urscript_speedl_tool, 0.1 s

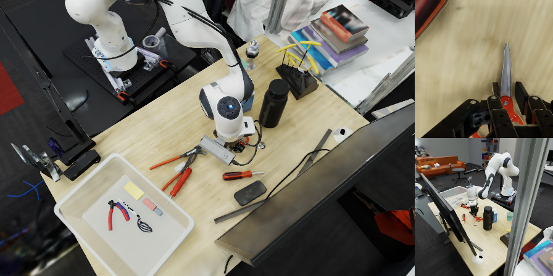R 82 1015 482, 6 99 9, -78 -1 62, 25. Camera 1029, 0 89 46, 100 0 0

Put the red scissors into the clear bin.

speedl(in_tool([-0.059, -0.009, -0.024, -0.02, 0.07, 0.04]), a=5)
rq_move(63)
